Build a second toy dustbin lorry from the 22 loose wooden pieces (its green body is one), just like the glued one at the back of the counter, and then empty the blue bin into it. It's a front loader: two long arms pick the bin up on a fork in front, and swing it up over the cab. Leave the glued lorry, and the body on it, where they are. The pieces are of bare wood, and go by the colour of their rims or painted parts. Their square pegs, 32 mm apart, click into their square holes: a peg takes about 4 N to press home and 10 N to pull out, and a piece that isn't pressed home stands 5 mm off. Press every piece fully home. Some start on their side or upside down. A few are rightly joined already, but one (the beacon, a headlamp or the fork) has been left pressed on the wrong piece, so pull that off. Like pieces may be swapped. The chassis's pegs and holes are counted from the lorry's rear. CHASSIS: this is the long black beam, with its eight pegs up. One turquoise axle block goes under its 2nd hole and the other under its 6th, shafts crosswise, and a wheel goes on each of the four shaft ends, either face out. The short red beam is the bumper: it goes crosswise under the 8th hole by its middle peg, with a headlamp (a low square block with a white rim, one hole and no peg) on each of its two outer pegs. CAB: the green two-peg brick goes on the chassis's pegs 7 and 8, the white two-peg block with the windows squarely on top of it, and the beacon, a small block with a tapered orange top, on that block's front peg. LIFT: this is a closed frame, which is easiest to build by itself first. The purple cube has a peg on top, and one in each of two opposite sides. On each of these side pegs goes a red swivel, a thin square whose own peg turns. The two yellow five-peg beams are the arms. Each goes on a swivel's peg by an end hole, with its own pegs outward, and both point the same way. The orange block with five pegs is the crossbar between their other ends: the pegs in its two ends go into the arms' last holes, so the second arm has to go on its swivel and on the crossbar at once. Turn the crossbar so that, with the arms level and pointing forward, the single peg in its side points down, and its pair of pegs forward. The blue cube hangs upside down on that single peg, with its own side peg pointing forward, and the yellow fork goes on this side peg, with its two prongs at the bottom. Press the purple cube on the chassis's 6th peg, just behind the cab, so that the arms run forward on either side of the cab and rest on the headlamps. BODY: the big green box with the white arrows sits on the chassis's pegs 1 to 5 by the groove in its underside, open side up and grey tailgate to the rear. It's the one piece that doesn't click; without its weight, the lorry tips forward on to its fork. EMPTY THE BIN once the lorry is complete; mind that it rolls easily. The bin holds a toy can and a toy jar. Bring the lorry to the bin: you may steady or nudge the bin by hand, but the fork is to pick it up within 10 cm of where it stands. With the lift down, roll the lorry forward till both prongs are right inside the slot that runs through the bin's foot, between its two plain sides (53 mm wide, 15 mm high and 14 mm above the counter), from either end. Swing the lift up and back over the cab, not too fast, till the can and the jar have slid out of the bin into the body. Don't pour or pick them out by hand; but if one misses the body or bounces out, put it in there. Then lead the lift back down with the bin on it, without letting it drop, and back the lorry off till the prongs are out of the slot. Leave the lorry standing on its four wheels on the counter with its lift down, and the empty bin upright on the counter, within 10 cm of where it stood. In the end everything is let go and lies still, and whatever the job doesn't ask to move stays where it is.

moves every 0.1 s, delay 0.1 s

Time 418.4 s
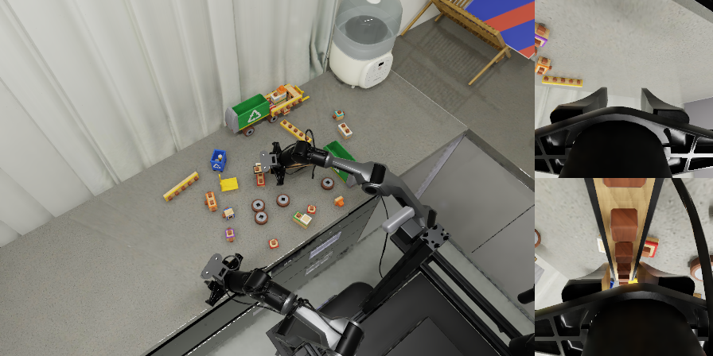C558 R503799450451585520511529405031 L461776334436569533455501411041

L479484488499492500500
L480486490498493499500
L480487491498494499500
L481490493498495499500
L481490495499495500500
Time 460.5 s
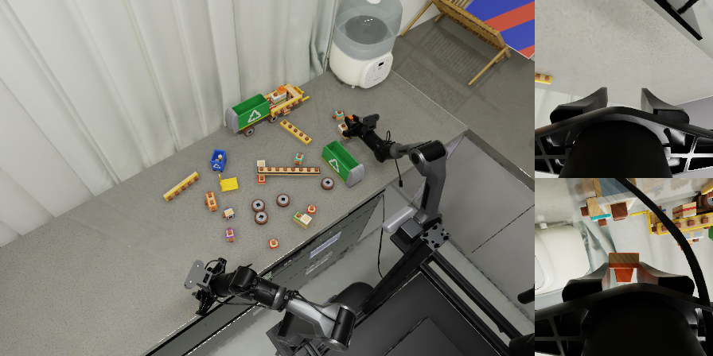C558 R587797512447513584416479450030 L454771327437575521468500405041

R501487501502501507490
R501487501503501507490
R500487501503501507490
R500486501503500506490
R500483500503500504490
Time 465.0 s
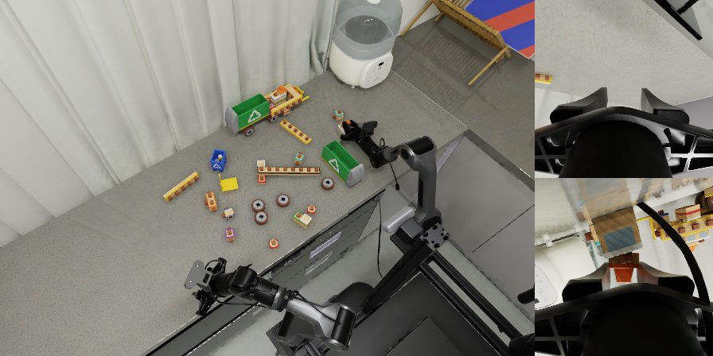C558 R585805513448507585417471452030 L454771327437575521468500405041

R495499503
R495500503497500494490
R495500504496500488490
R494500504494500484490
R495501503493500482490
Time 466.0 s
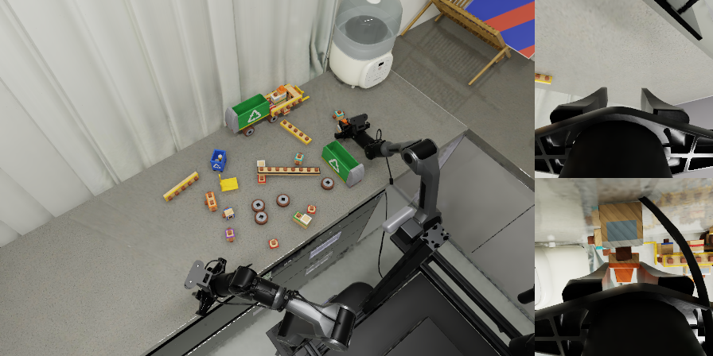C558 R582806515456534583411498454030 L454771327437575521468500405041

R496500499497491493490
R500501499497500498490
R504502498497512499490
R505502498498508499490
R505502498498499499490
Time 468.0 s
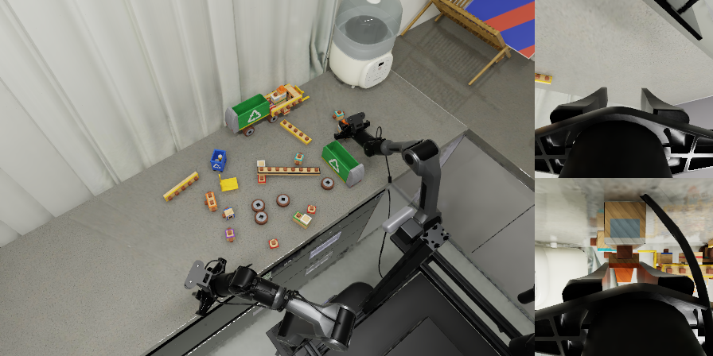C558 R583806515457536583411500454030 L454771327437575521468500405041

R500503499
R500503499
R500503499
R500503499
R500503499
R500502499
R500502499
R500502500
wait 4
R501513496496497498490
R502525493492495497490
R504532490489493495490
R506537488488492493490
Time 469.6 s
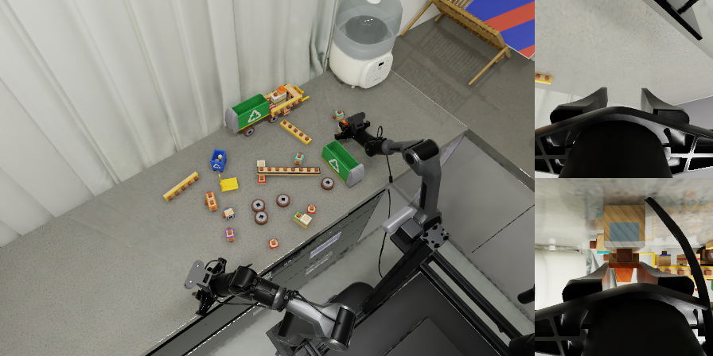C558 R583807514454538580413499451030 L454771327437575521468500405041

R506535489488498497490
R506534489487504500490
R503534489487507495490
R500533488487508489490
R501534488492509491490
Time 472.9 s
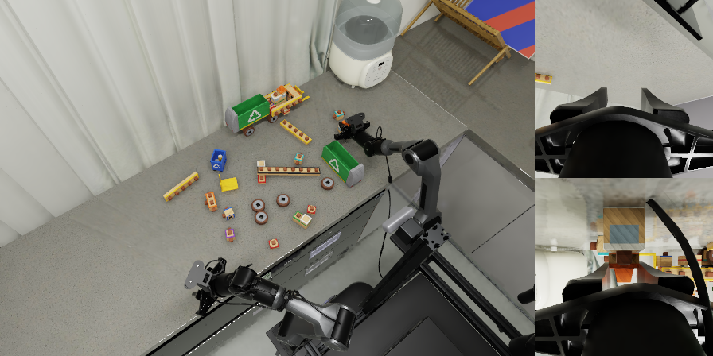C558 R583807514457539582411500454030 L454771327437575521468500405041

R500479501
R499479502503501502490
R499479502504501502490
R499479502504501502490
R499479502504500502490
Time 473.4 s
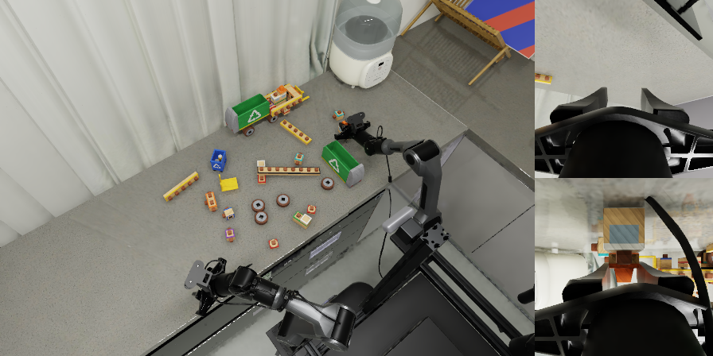C558 R584807514458541581411500454030 L454771327437575521468500405041

R498480502504500502490
R498481503504500502490
R498484504504500502490
R498488503503500501490
R499493503
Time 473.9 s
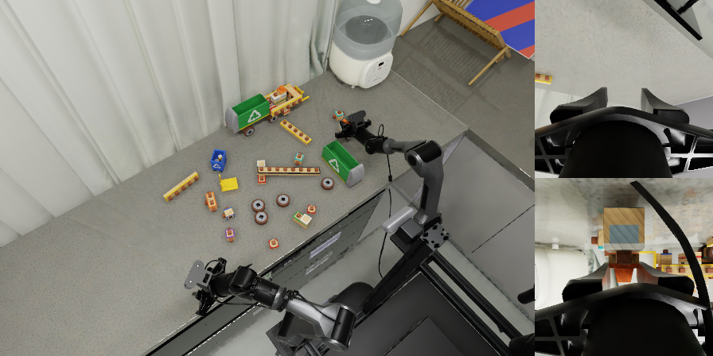C558 R584804514458539582411499454030 L454771327437575521468500405041

R499495502
R499497501
hold
hold
hold
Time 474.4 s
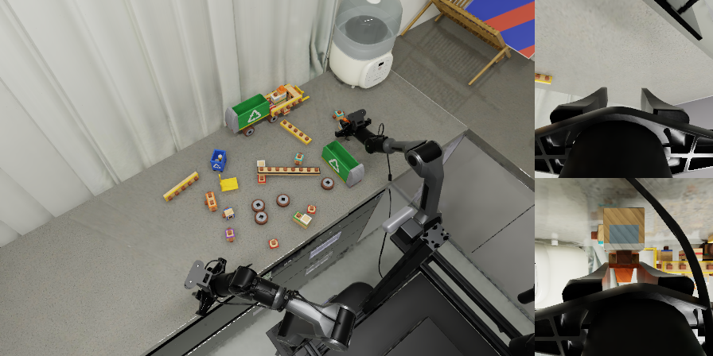C558 R583802514458538582411500454030 L454771327437575521468500405041

R499486499503500502490
R498473497506500504490
R494456490509500506490
R490446482511500508490
R483447470510498508490
R478453462509496508490
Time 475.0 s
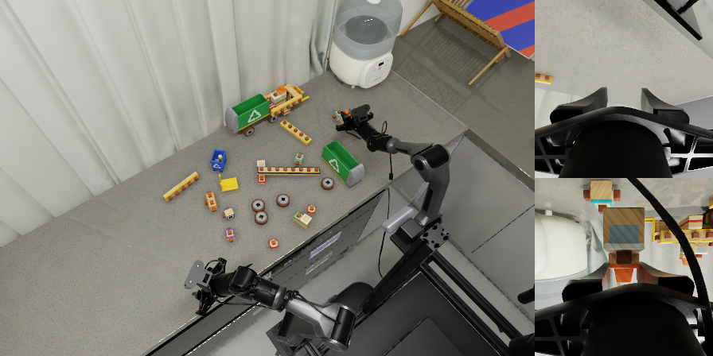C558 R580783510455523586411497454030 L454771327437575521468500405041

R477468460505495506490
R478480463503495504490
R479488465502495503490
R486497476501497501490
R485500475500496501490
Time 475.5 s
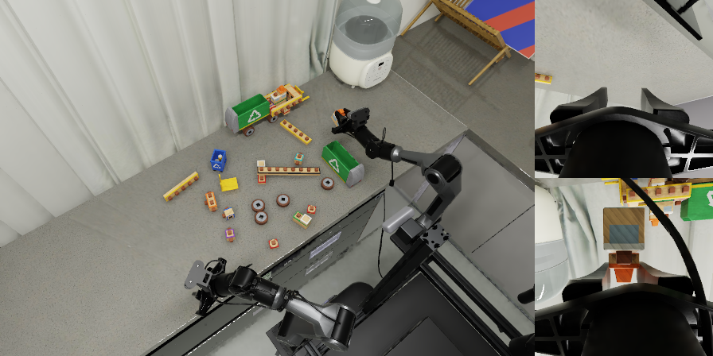C558 R570769494447511584416492447030 L454771327437575521468500405041

R482502472500495500490
R477502466500494500490
R482505474499495499490
R482508474499495499490
R480511471498494499490
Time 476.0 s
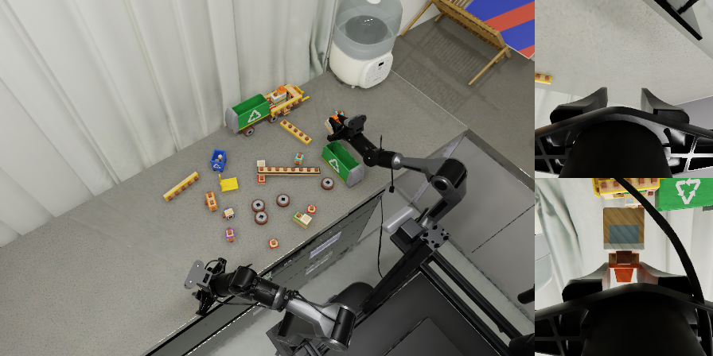C558 R564765484441509581419489442030 L454771327437575521468500405041

R476512465498493498490
R481512473499494497490
R481515473498494496490
R479518470498493496490
R475520465497492496490
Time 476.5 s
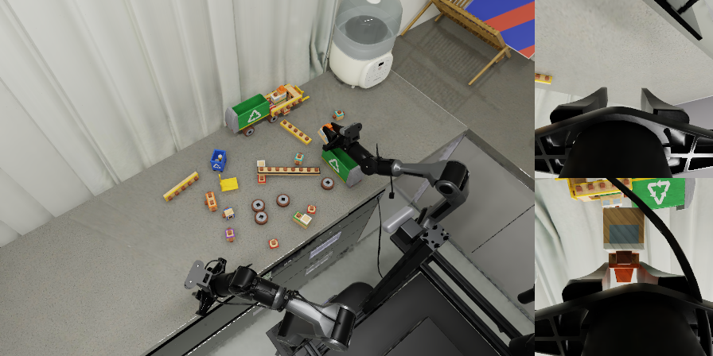C558 R556765472436508576424486437030 L454771327437575521468500405041

R480519473498493495490
R480522473498494494490
R479526471498493493490
R476530466498493492490
R479529473498493492490
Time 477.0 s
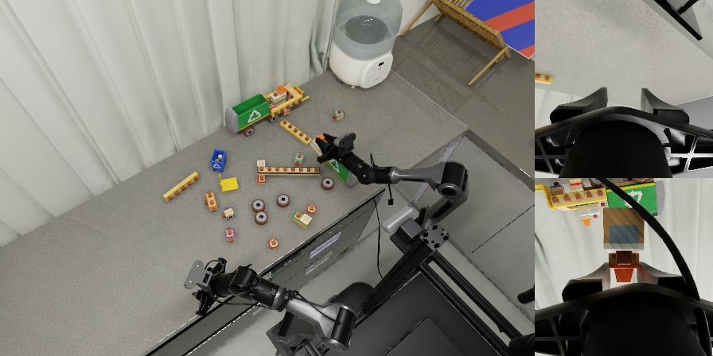C558 R548767459430510570429484431030 L454771327437575521468500405041

R479535475498494490490
R478541474497494489490
R476546470497493487490
R480539476498494489490
R482541479499494488490
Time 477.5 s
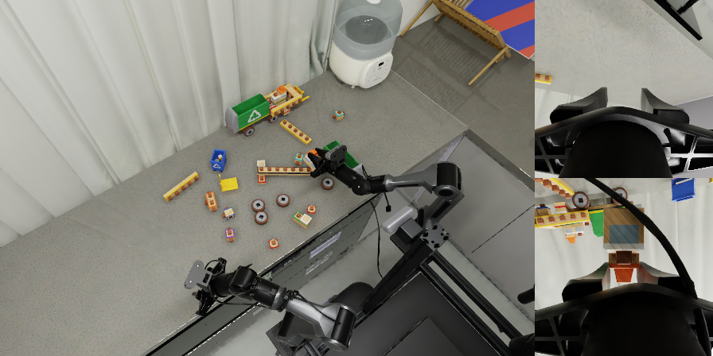C558 R542776449427519566432486428030 L454771327437575521468500405041

R482545480499495487490
R482549479499495486490
R484542482499495488490
R488538486500496489490
R490535491500497490490
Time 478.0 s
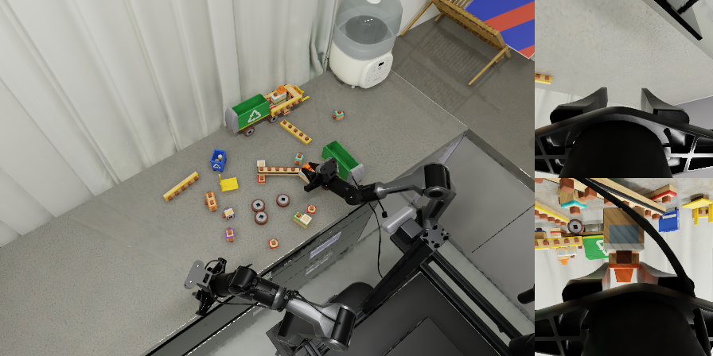C558 R538788443428528563432491427030 L454771327437575521468500405041

R492533493501497490490
R493531493501496491490
R493528493501496492490
R494525493500496493490
R494523493500496493490
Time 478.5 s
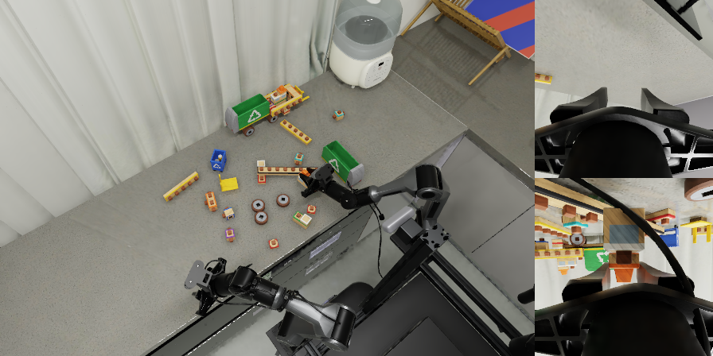C558 R537795442430533564431495428030 L454771327437575521468500405041

R494523493500496493490
R494523493500496493490
R494523493500496493490
R495520494501496494490
R495517494501496495490
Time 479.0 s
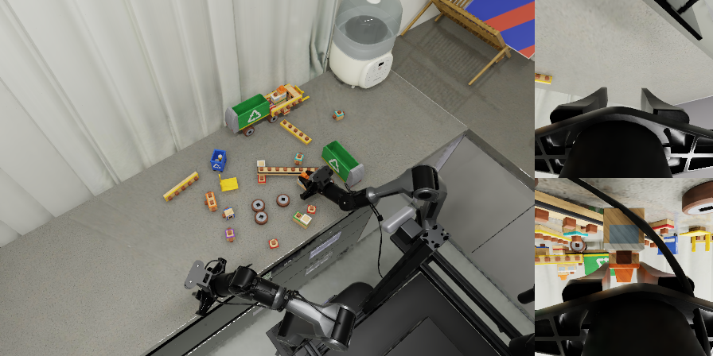C558 R536798441432535564431496428030 L454771327437575521468500405041

R496515495501496495490
R496514495501496495490
R496514495501496495490
R496514495501496495490
R496511495501496496490
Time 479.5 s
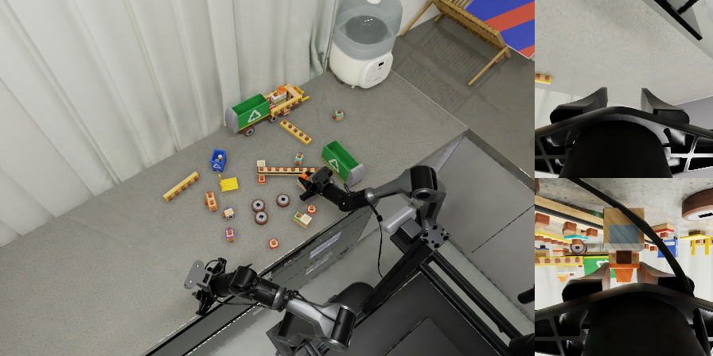C558 R536801441432536563432499427030 L454771327437575521468500405041

R497507496500497498490
R498505497
R500504498
R501503499
R501502499
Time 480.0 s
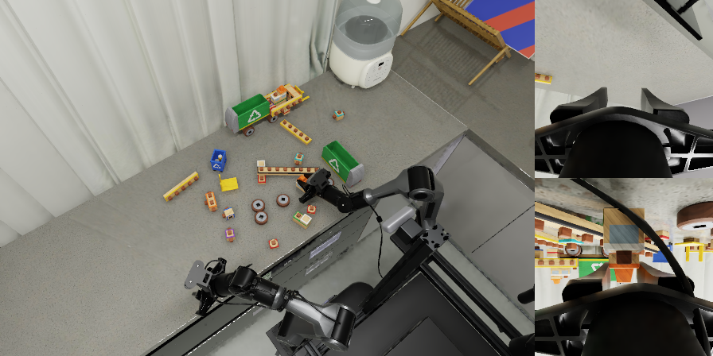C558 R535802440431537562434500425030 L454771327437575521468500405041

hold
hold
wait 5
R500504500
R499508500
R499510500
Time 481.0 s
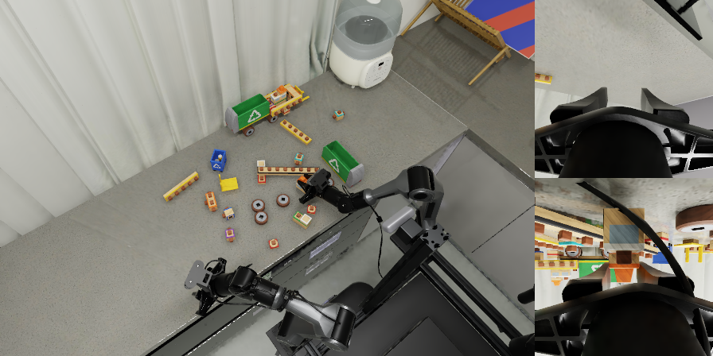C558 R535804440431539561433499425030 L454771327437575521468500405041

R499508501
R499505502
R499504502
R499504502503500502490
R500502502503500502490
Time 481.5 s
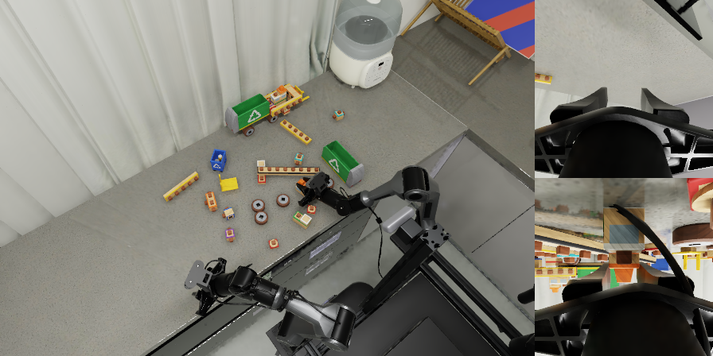C558 R535807439430538561434499425030 L454771327437575521468500405041

R500501502
R501501502
R501502502
R501502502
R502502502
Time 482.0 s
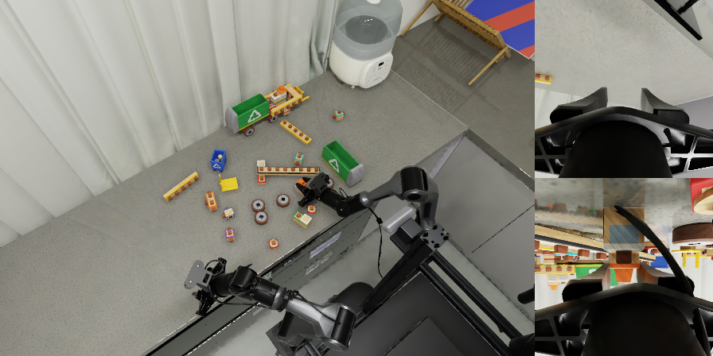C558 R534807439430536561434500424030 L454771327437575521468500405041

R501501502
R502501502
R502501502
R501501502
R501501501
R501501501
hold
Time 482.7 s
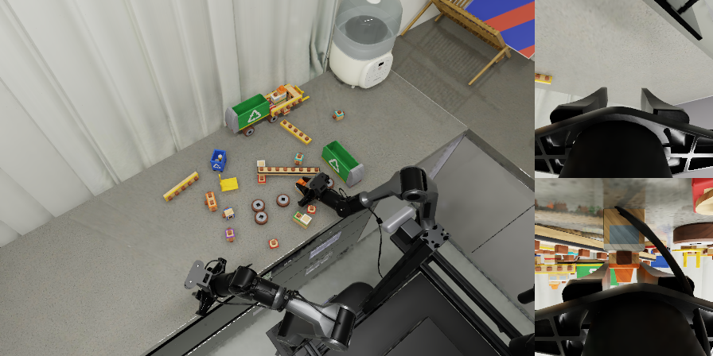C558 R534807440430536561434500425030 L454771327437575521468500405041

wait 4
R501501501499501499522
R501501501499501499522
R501501500500500499518
R498497499
R498496498
R497496498
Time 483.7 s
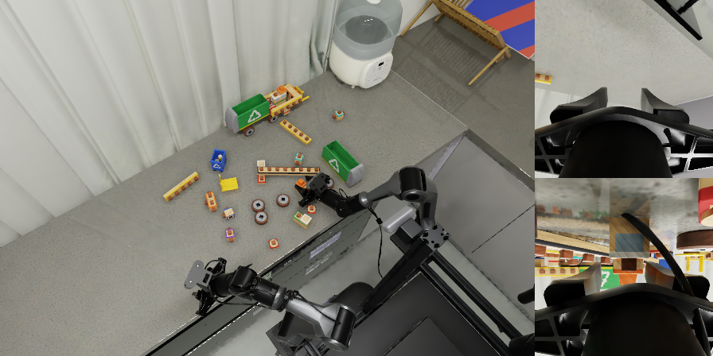C558 R535809440431538562433501426051 L454771327437575521468500405041

R497496499
R498496499
R498496499
R499496500
R499496500
R499497500
R499497500
R499498500
R499498500
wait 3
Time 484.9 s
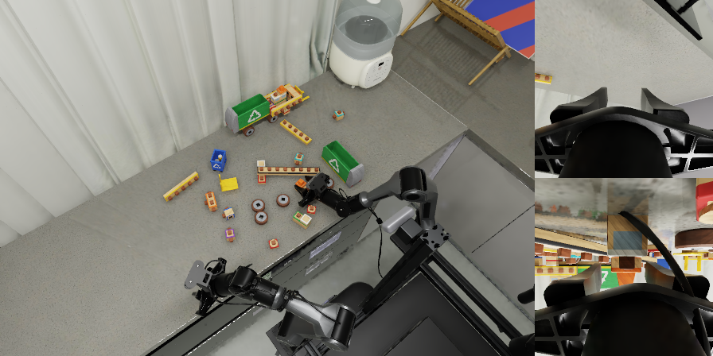C558 R535808440431537562434501425051 L454771327437575521468500405041

R503493497 L512504509503501498510
R507487493 L523507518506501497510
R510485491 L531510522507501496505
R514488489499500499500 L534512522506503495500
R515491488 L535513521504506495500
R515491488498499498500 L536514522503508495500
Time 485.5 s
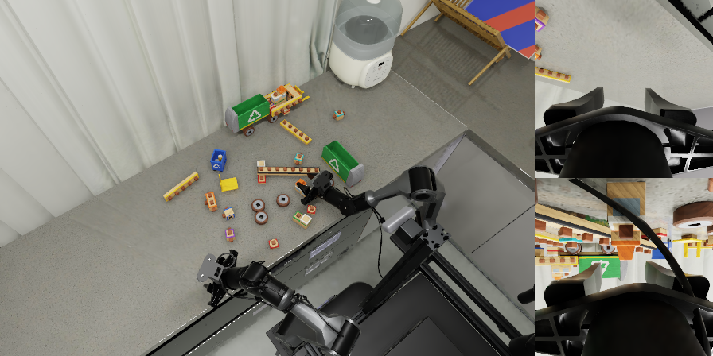C558 R538799437429534562434498425051 L465773337441574532464510407051

R512496491498499497500 L527512515501506496500
R517493495496496499500 L527512515501507496500
R523490498494494501500 L529513517500509496500
R527487500492493503500 L533515521499511495500
R521492500494494502500 L526513515499508496500
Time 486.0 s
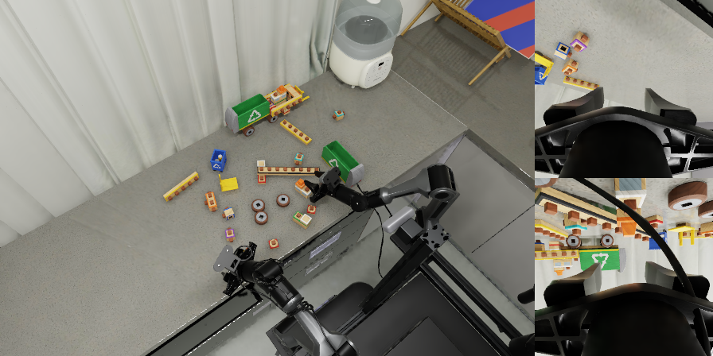C558 R545791436425534557437492423051 L478776347450575543451516414051

R523495502494495501500 L526513514498508496500
R527497504494496501500 L528514516496509496500
R532497507494496501500 L532515519495511495500
R525501505495497500500 L524514513495508496500
R525503505495499499500 L524514513494507497500
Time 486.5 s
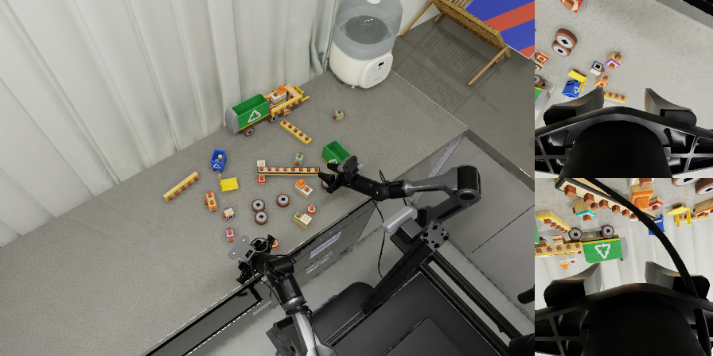C558 R556782439420531552442482421051 L490778356461576552440522423051

R529504507495500498500 L526516516493508497500
R534503511495501498500 L530517519492509497500
R526506508495501498500 L522513514493506498500
R526507508495502497500 L522512514493506499500
R529507510495504496500 L524511516492505500500
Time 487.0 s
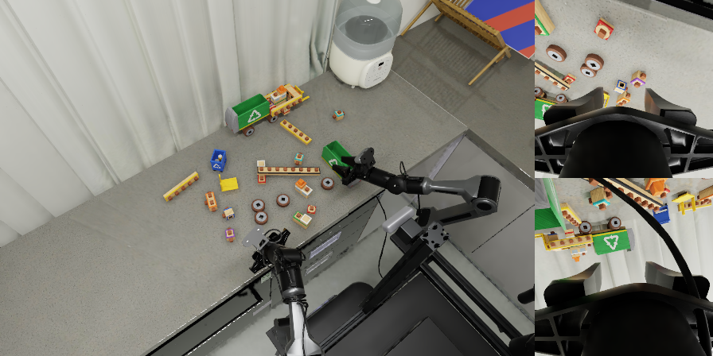C558 R568777443420529552442478422051 L502782365472581552432522430051

R534507513495505496500 L528512519492506500500
R526510510495504496500 L520510514493504500500
R522512509494504496500 L519510513493502501500
R521513509494505496500 L522509516493502502500
R524512511494506496500 L527511519493502502500
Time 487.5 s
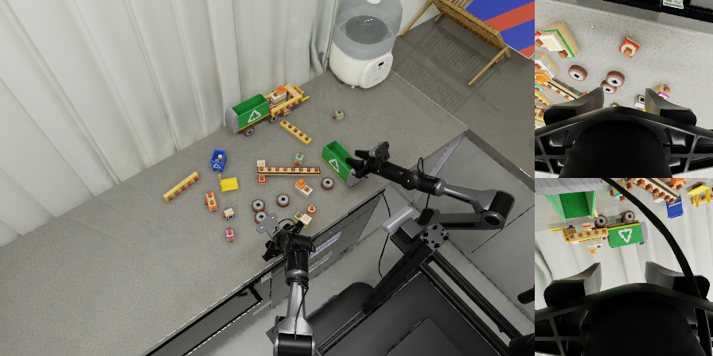C558 R580773448423529557436479426051 L514786374479585548427519435051

R517514509494505496500 L518509512493501503500
R519513510494506495500 L517508511494500503500
R523512512494507494500 L519508513495499504500
R527510514493509495500 L524509516495498504500
R519510511493507496500 L516507510495498504500
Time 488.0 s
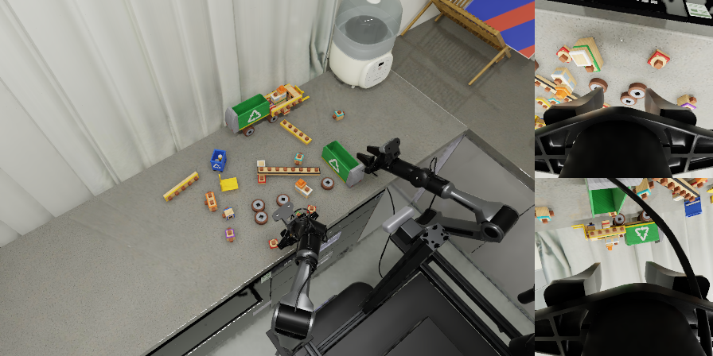C558 R591772452430533564429482432051 L527791384481587545425517436051

R520507513492509496500 L515506511496496504500
R525505516492510495500 L516505513497495505500
R531503519491513495500 L521506516498494505500
R522505515492510496500 L513503509498495505500
R524506516491511496500 L511502509500492504500
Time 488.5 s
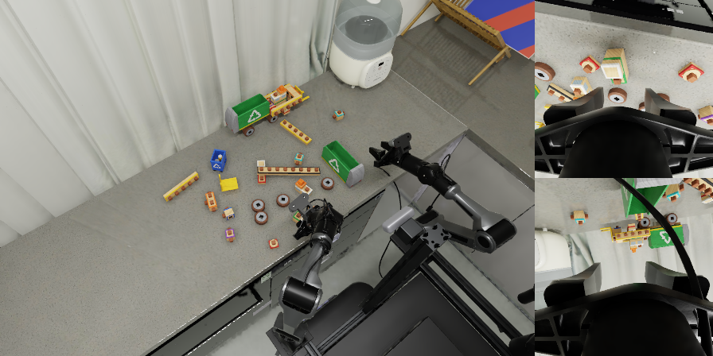C558 R604770457443540572419486443051 L541795394480588543428516433051

R529506519490513494500 L512501511502489504500
R527506518490512495500 L510499510502489504500
R528507519488512494500 L500497502501492505500
R527510519486512494500 L490493495500495506500
R521512517486510495500 L486491492499497506500
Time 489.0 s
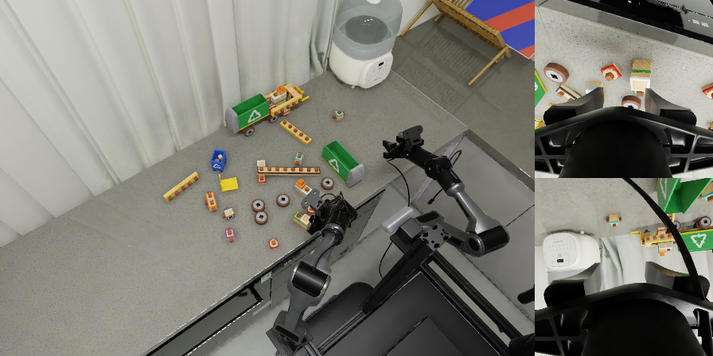C558 R616766461459548577410492457051 L548798399477587544434519428051

R517516517485509495500 L485490491499497506500
R514518516485508495500 L485490491499498506500
R513517515486508496500 L485491491499498505500
R510517513487507497500 L487491492499498504500
R505517511489505499500 L491494494500498503500
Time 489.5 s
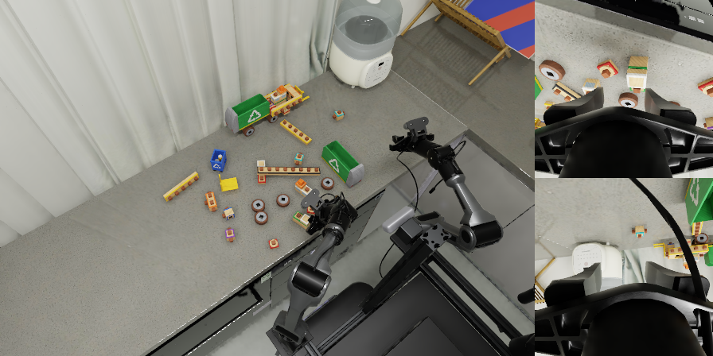C558 R625767465473560575405497468051 L545796398474586543434517427051

R503519510488503498500 L494497496
R502520510488503498500 L497500498
R502521510487503497500 L499501498
R503522509487503496500 L500502499
R503522509486503496500
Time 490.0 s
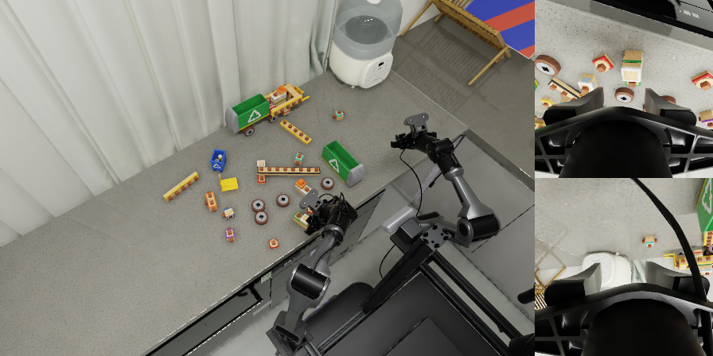C558 R628768467480567572404500473051 L544795398472586543434516426051

R500520508488503498500
R497519506490502500500
R495518505492501501500
R494517505493500501500
R494517505493500501500
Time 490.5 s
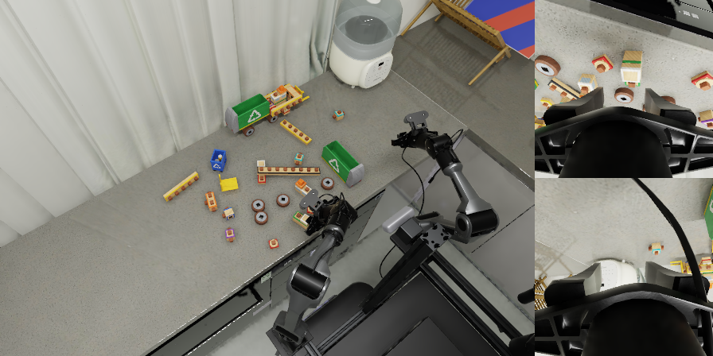C558 R629769468484570569403502475051 L544795397472586543434516426051

R494517505493500501500
R495514503494500501500
R496509501496500501500
R497504500
R499501500
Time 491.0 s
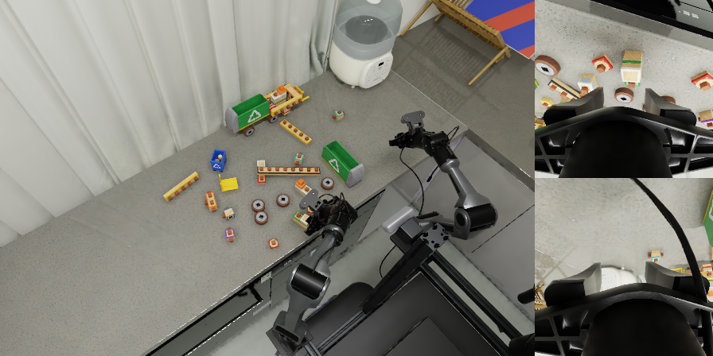C558 R628773469484574565403500475051 L544795397472586543434516426051

hold
hold
hold
hold
L496511502497499502500
L493520505495497503500
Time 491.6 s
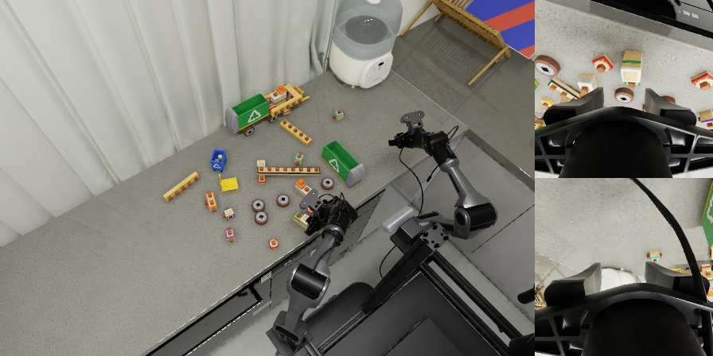C558 R628773469483574565403500475051 L544796397472586543434515426051

L493519505495497503500
L492517505496497503500
L492514506497497503500
L493512506498497502500
L494510506498497502500
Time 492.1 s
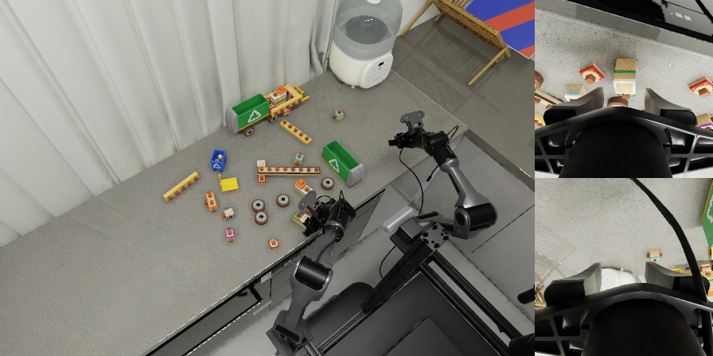C558 R628773469483574565403500475051 L541805399466587535436505423051

L495507506499497501500
L496505505
L496503505500498501500
L496503505
L496504505500498501500
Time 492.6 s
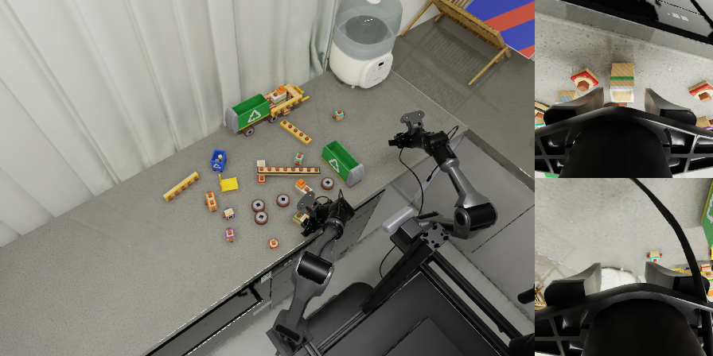C558 R628773469483574565403500475051 L540809399463587531437501422051

L496503505
L497501505
L498498504
L499496504
L500496504
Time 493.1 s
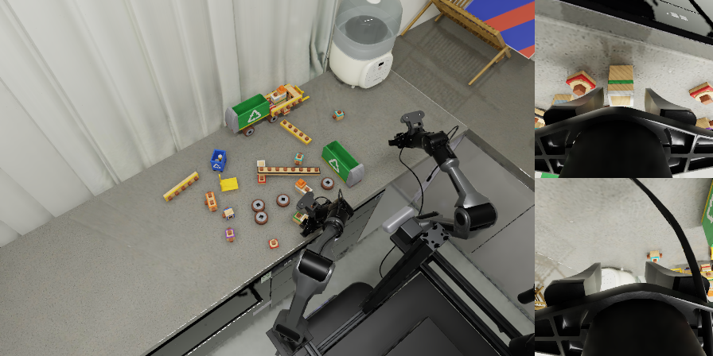C558 R628773469483574565403500475051 L539810400462587530438500421051

L499496504
L499496504
L499497503
L500498502
hold
hold
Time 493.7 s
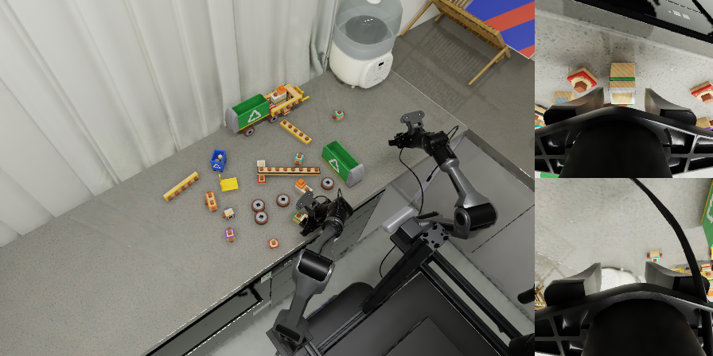C558 R628773469483574565403500475051 L539810401462587531439501421051

hold
L500499500500500500460
L500499500500500500460
L500500500500500500464
L500500499500500500470
L500500499499500500470
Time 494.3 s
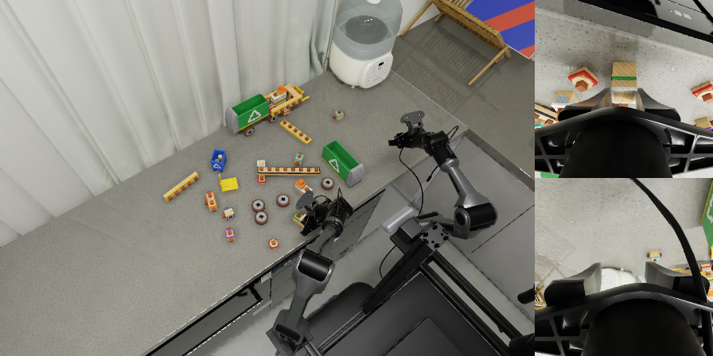C558 R628773469483574565403500475051 L539809401462587531439502421030

L500500499499500500470
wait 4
R496500498506496497508 L500488499502501498490
R492500495512491494508 L500475499504503496490
R487500492516488493500 L500472500505500490490
R484499490518486494500 L501475501505496484490
R481499489518485495500 L502481501505494479490
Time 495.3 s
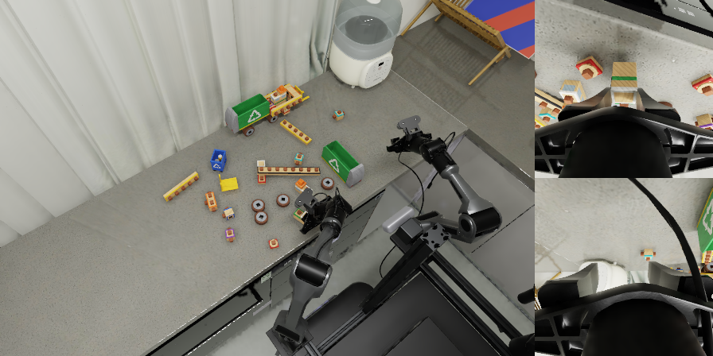C558 R624774466479567571407510464058 L539802401469589535440510421030

R480499488518484496500 L504484503505493477490
R478499488517483497500 L506485506506494476490
R477498487517483497500 L507486507507494476490
R475498486517482497500 L509485508508494476490
R474498485517481497500 L509485509508494475490
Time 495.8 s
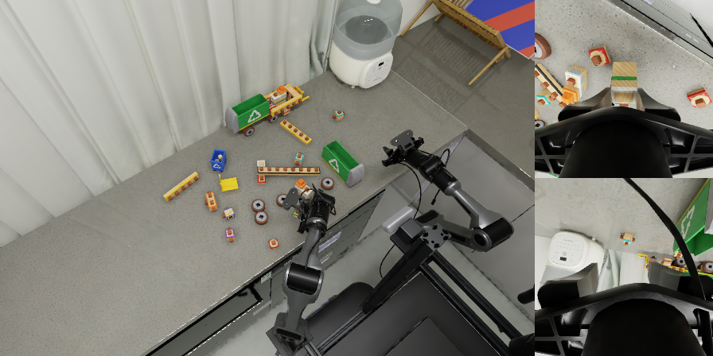C558 R615775460465552578419524447058 L537796401491593536457529414030

R472499483516481498500 L509487509508494475490
R471500482515480499500 L510488509508493474490
R470500481514480500500 L511487510508493474490
R468500480513479500500 L511486511508492474490
R467500479513479499500 L510485512509492474490
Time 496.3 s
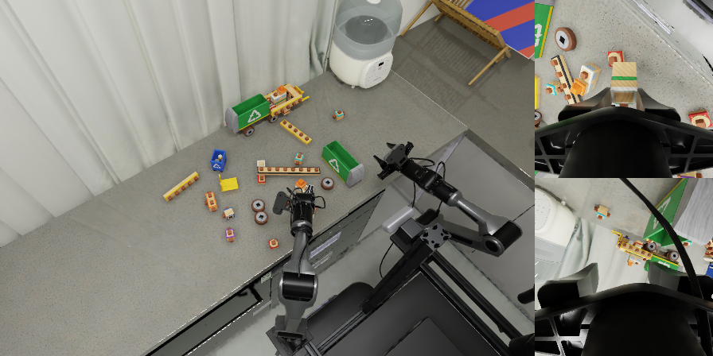C558 R604775453445539574436537433058 L537792401514590541478543413030

R466501478513478499500 L510484512509491473490
R473501482510483500500 L510483513510490473490
R480501486506487500500 L509482513510490473490
R479502486505487500500 L508482514510489473490
R475504483505484500500 L508482514509489472490
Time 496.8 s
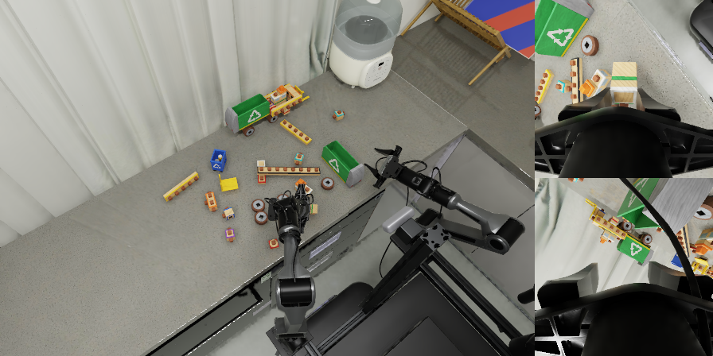C558 R594775446429530564454549426058 L538788402537579550504552415030

R469504478505480500500 L507481515509488472490
R465507476504478499500 L507481515509488471490
R464508474502476499500 L506481514509487471490
R464509473501476499500 L505481514508487471490
R465509473499476499500 L504481513508487471490
